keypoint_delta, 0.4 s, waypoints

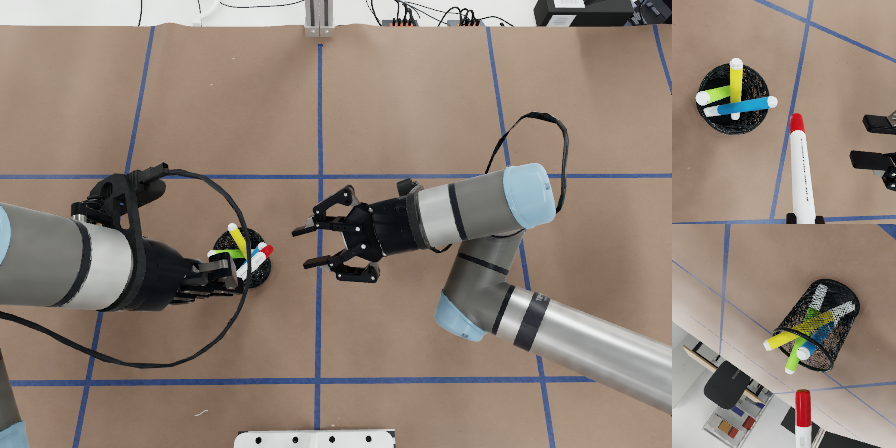R -38 593 186, -91 41 -9, 32 53 -79, 48. L -131 547 118, 46 88 10, 87 -47 18, 16. Camera 799, 1 94 35, 100 -1 0

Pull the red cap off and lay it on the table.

R437541502502502493498496506 L500500500487506497514492502
